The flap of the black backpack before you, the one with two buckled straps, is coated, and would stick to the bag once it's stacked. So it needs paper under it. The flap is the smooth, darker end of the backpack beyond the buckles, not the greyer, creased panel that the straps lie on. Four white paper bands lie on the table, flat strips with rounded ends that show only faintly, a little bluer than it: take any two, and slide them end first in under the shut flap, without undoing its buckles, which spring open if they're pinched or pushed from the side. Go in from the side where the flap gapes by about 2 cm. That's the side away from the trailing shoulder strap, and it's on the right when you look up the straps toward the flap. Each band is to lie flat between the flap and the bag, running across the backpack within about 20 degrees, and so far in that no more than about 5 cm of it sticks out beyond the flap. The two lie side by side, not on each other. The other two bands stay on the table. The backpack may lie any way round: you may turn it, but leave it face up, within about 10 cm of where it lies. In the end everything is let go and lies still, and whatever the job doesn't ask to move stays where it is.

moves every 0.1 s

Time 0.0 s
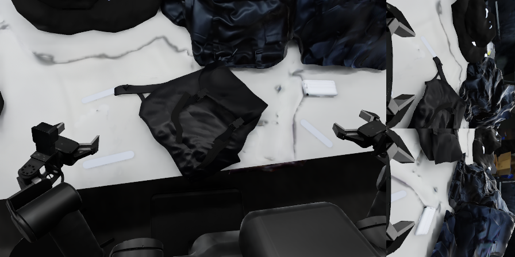C575 R642684309468559574591497542106e631672194 L428687294529558576594498466107e455678186

L488509499500494500460
L477517498499489500460
L464529495498477499460
L455535495498468499467
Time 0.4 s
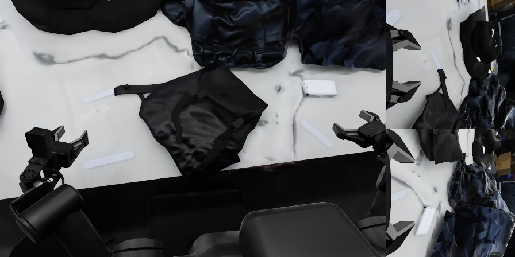C575 R642684309468559574591497542106e631672194 L416695293509560579599499490062e460680187

L458537494498465498480e533512511
L462534496498464499489e531511517
L464534495498464499500
L467535497499465498500
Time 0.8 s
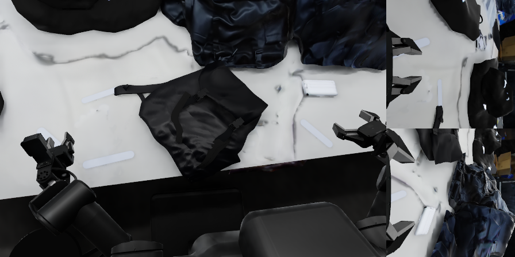C575 R642684309468559574591497542106e631672194 L398710290467562571591500542047e473685195

L466539498499465498500
L463544495498466499500
L471546496498476498500
L478545497499485498500
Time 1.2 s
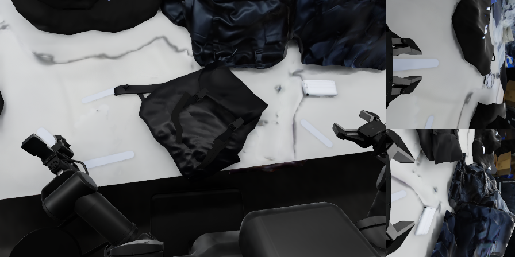C575 R642684309468559574591497542106e631672194 L384726288442563551567501575047e475685202

L488534499500492499500e493499503
L496527499
L497513498
L499505499
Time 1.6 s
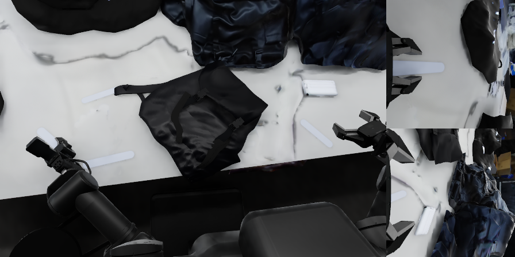C575 R642684309468559574591497542106e631672194 L383735287440564548563500578047e473685203

hold
hold
L498500502
L498501503
L498502505
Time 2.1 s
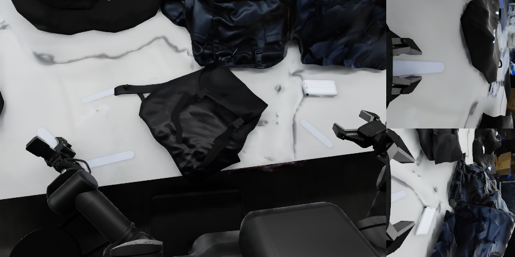C575 R642684309468559574591497542106e631672194 L382735288440564548563500578047e472685203

L498502505e483497492
L498501505e480496489
L498503501
L501505501
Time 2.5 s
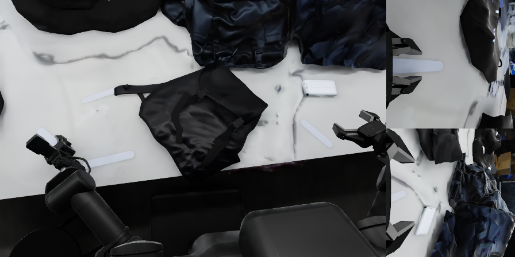C575 R642684309468559574591497542106e631672194 L382736290440564549563500578047e468684200

L500505501
L499504501e485496491
L499504501e482495489
L498505497
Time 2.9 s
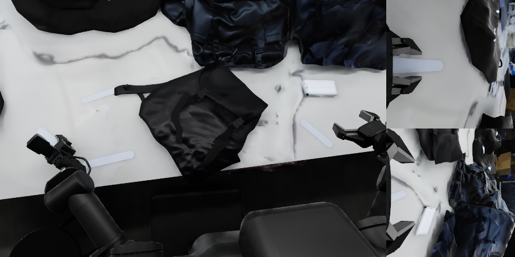C575 R642684309468559574591497542106e631672194 L381737290440564549563500578047e464683198

L501506498
L500505500
L500506500e488496494
L500500500
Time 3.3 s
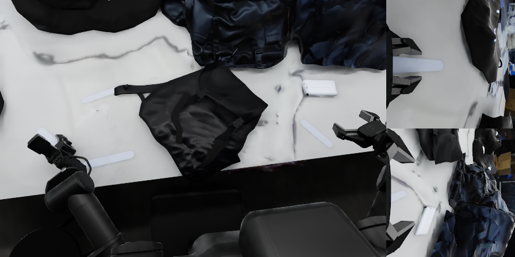C575 R642684309468559574591497542106e631672194 L381738291440563549563499578047e462683197

L500500500500500500500
hold
hold
L502502500
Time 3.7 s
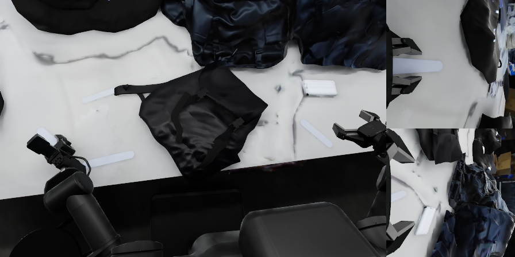C575 R642684309468559574591497542106e631672194 L380737291440563549562499578047e461682196

L502503500e500500500
L502502500
hold
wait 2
L500501500499500500495
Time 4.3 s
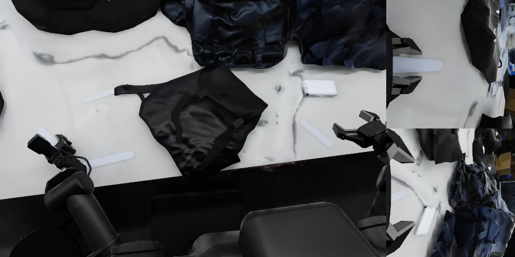C575 R642684309468559574591497542106e631672194 L381738291439563549562499578046e461682196

L500502500498500501495
L500502500499500501490
L501502500500500500490e494498497
L500502499499500500490e494498497
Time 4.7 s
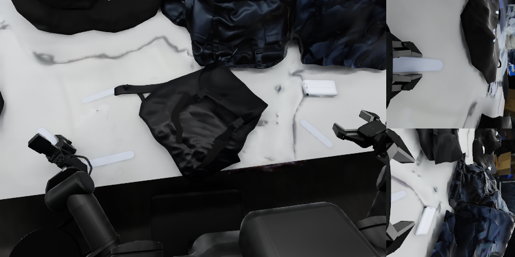C575 R642684309468559574591497542106e631672194 L381737291439562549562499578035e460682196

L500502498498501500490
L500502499499500500490
L501502499500500500490
L500502499500500500492
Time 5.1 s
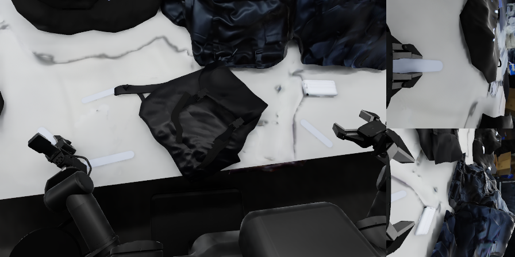C575 R642684309468559574591497542106e631672194 L381737291439563549563500578029e459682196

L500502499500500500495
L500502498500500500495
L500502498499499500505
L500503498
